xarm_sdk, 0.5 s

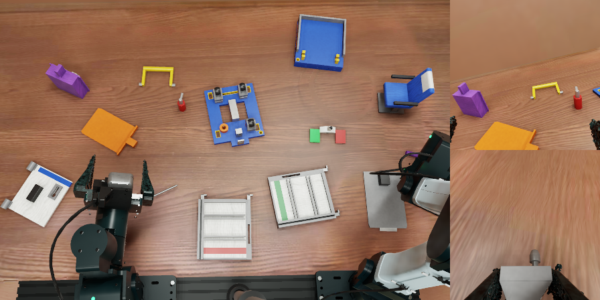R 233 -499 47, 15 -82 -55, -98 -19 3, 30. L 242 246 186, 100 -4 -8, -6 -97 -24, 90. Camera 18 46 899, 33 -1 -95, -3 -100 0
right.set_servo_cartesian([232.7, -499.0, 46.5, 177.0, -56.7, -76.3])
right.set_gripper_position(286)
left.set_servo_cartesian([241.5, 245.6, 185.9, -107.4, -75.2, -75.4])
left.set_gripper_position(850)

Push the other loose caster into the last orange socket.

right.set_servo_cartesian([261.5, -423.7, 79.4, 197.1, -46.7, -84.0])
right.set_gripper_position(186)
left.set_servo_cartesian([241.5, 245.6, 186.2, -107.2, -75.1, -75.7])
